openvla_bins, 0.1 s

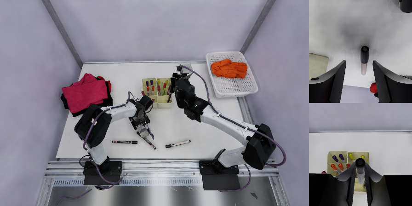R 98 -120 847, -12 -76 63, 99 -5 13, 14. L -108 80 1043, -2 34 94, -88 45 -18, 48. Camera 970, -2 -51 -86

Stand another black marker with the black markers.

128 128 128 129 128 129 0 128 129 129 128 128 128 145
